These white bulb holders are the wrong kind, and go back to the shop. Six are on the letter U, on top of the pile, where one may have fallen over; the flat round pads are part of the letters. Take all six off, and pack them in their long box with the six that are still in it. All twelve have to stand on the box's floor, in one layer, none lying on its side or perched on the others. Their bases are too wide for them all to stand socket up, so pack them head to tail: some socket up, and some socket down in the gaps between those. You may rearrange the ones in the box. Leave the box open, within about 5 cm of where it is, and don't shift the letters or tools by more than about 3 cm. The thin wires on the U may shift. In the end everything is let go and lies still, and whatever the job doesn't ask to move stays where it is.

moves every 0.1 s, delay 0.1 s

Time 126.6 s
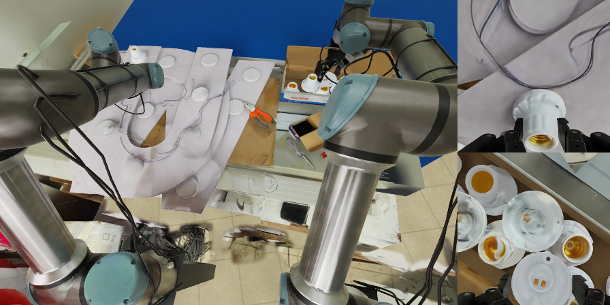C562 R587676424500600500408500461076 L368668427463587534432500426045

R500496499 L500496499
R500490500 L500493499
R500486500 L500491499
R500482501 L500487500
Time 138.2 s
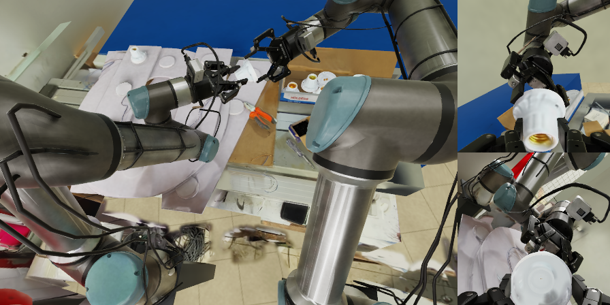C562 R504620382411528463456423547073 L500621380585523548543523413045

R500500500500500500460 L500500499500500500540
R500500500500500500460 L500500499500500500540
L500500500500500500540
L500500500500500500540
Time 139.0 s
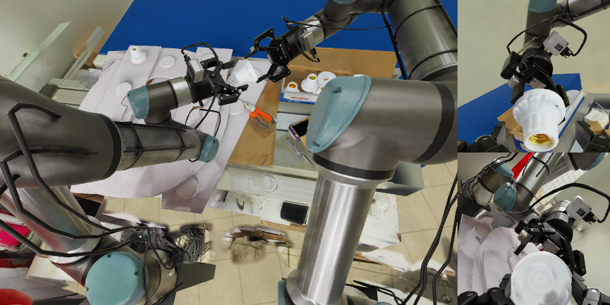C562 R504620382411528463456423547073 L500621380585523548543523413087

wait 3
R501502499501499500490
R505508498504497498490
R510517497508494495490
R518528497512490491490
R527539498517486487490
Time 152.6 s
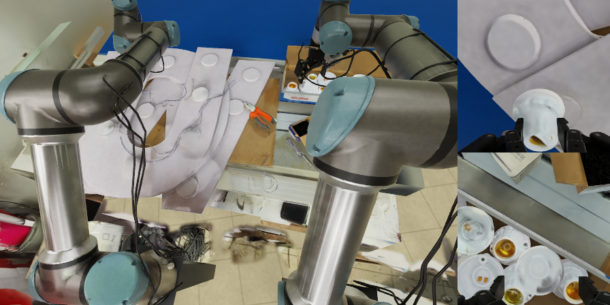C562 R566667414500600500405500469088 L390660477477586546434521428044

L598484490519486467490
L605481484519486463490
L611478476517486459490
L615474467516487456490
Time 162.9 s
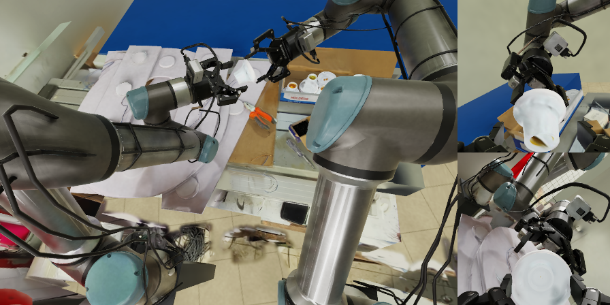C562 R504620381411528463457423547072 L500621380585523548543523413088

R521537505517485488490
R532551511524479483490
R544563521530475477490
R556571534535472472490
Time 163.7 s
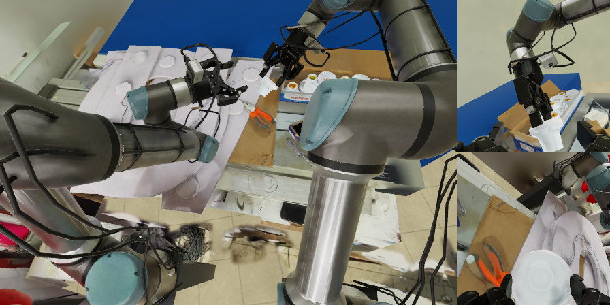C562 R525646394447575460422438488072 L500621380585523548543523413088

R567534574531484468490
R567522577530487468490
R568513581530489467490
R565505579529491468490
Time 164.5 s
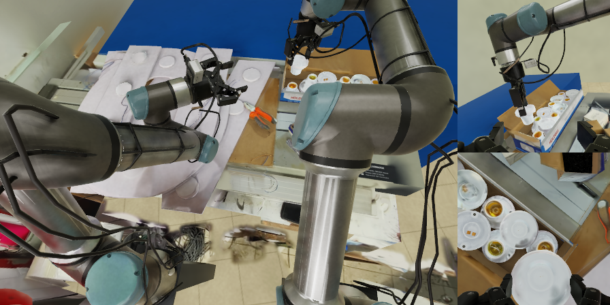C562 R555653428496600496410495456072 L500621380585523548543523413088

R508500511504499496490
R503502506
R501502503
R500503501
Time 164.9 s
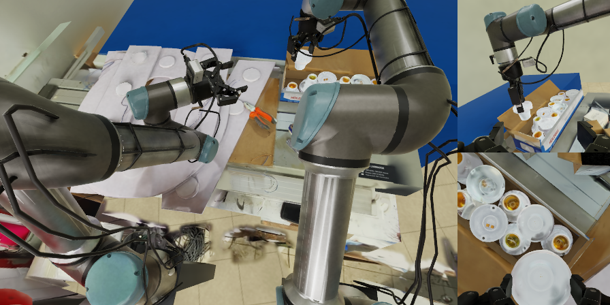C562 R557652430499600500411499455072 L500621380585523548543523413088

R500502501
hold
hold
hold
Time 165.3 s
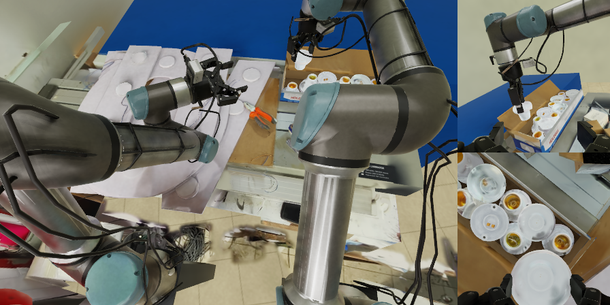C562 R557653431500600500411500455072 L500621380585523548543523413088

R500505500
R499508500
R499513500
R499518499
R499521499
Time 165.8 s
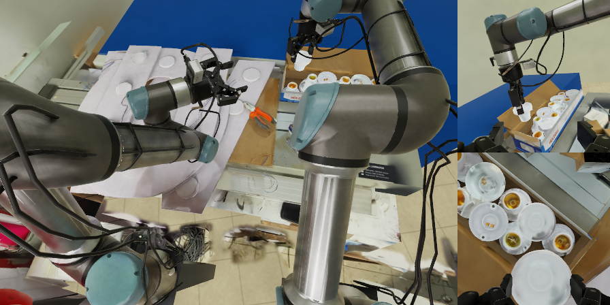C562 R557655431500600500411500455072 L500621380585523548543523413088

R500522499
R500523500
R500523500
R500524500
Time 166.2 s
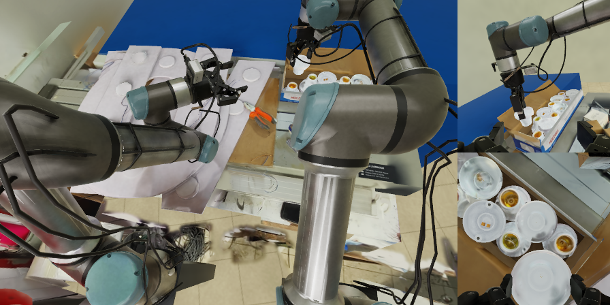C562 R557660431500600500411500455072 L500621380585523548543523413088

R500524500
R500524500
R500524499
R500524499
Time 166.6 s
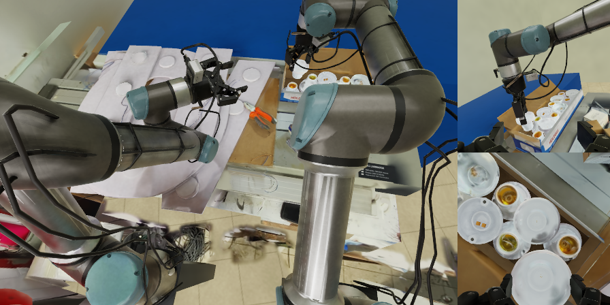C562 R557666431500600500411500455072 L500621380585523548543523413088

R500523499
R500521499
R500519500
R500517500
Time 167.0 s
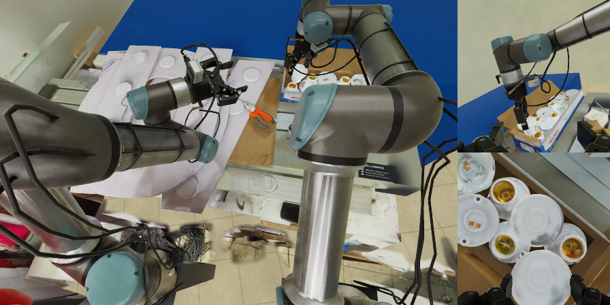C562 R557671431500600500411500455072 L500621380585523548543523413088

R500515500
R500514500
R500513499
R500510499
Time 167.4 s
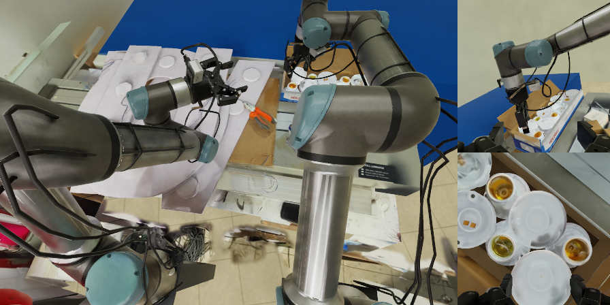C562 R557674431500600500411500455072 L500621380585523548543523413088

R500508499
R500506499500500500514
R500504500500500500505
R500503500500500500505
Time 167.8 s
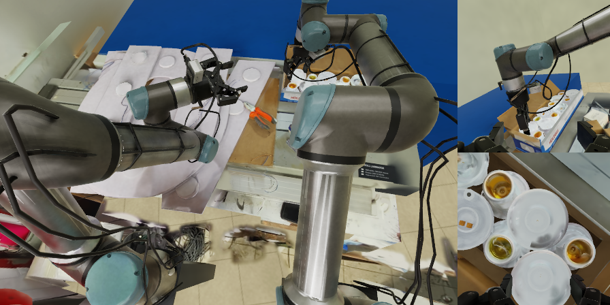C562 R557676431500600500411500455072 L500621380585523548543523413088

R500502500500500500505
R500501500499500500505
R500501499499500500494
R500497499
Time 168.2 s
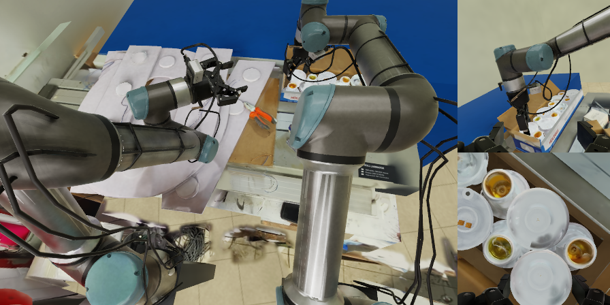C562 R556677431500600500411500455076 L500621380585523548543523413088

R500493500
R500489500
R500486500
R500483500
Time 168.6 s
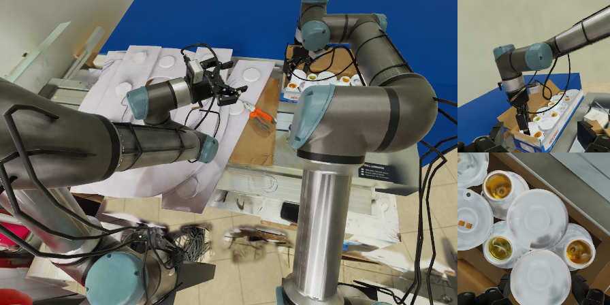C562 R556676431500600499411499455076 L500621380585523548543523413088

R500480500
R500476501501500500512
R500473501501500500512
R500474501501500500512
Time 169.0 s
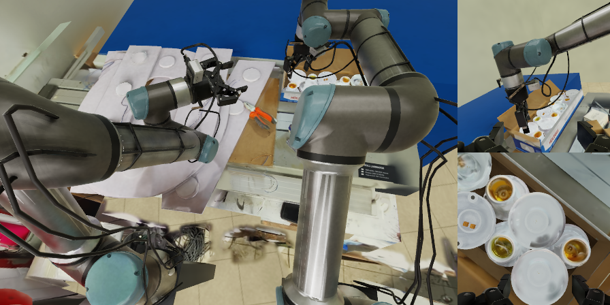C562 R556672431500600499411499455076 L500621380585523548543523413088

R500475501501500500512
R500481501501500500507
R500486500
R500490500
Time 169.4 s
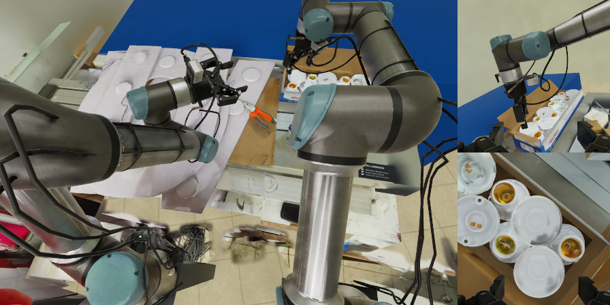C562 R556668431500600499411499455088 L500621380585523548543523413088

R500492500
R500494500
R500495500
R500495501
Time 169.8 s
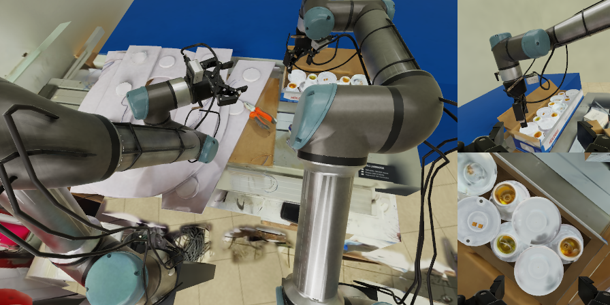C562 R556667431500600499411500455088 L500621380585523548543523413088

R500497500
hold
hold
hold
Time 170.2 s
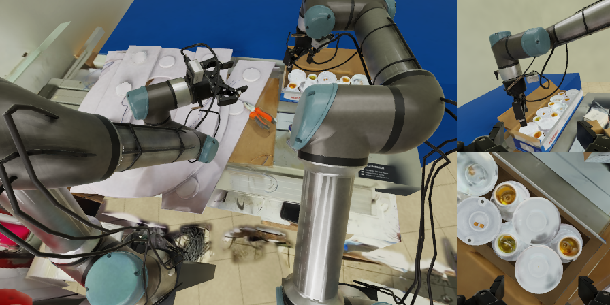C562 R556666431500600500411500455088 L500621380585523548543523413088

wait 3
R508487498501505500500
R528453490504515500500
R553409477508529501500
R549415478507526501500
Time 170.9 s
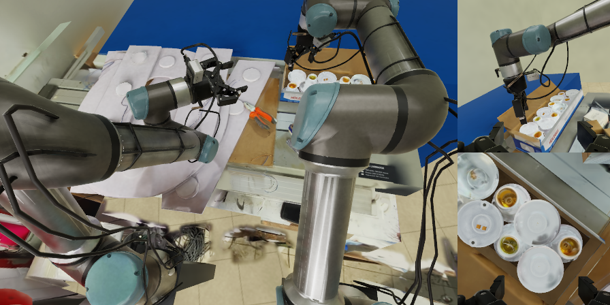C562 R560660430500600502408500461088 L500621380585523548543523413088

R562391464509535502500
R563386456510537503500
R550409462508530502500
R542423465507526502500
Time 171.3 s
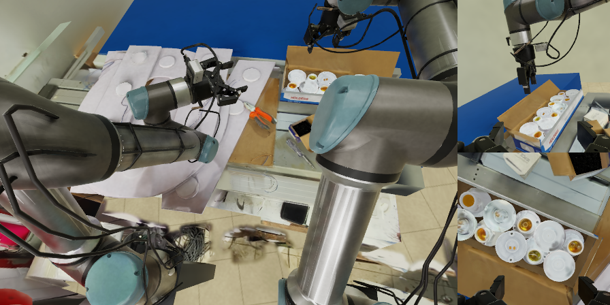C562 R575634421500600510401501488088 L500621380585523548543523413088

R526451476505516501500
R516471485503510501500
R509484491502505501500
R504492496
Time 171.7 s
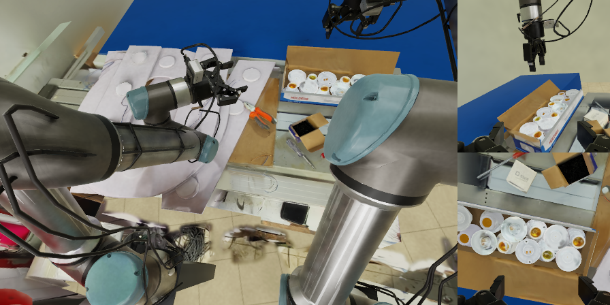C562 R581623416500599513400500502088 L500621380585523548543523413088

R502496498
R501498499
hold
hold
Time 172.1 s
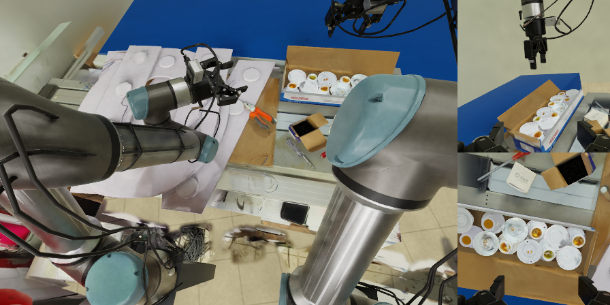C562 R581622415500599514400499503088 L500621380585523548543523413088

hold
hold
hold
hold
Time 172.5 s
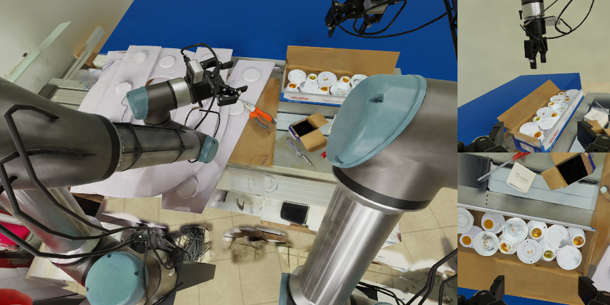C562 R581622415500599514400499503088 L500621380585523548543523413088

hold
hold
hold
hold
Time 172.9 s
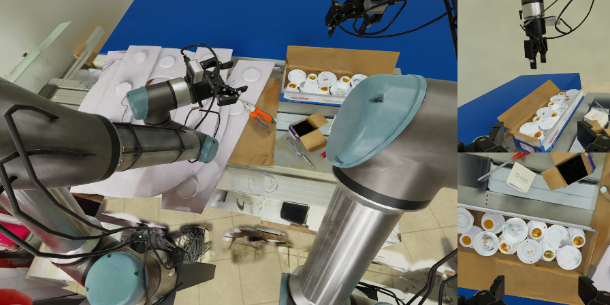C562 R581622415500599514400499503088 L500621380585523548543523413088

hold
hold
hold
hold
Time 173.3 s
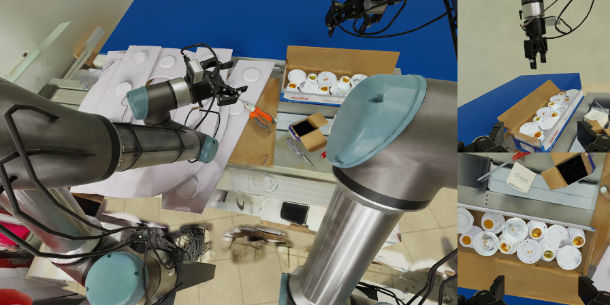C562 R581622415500599514400499503088 L500621380585523548543523413088

done
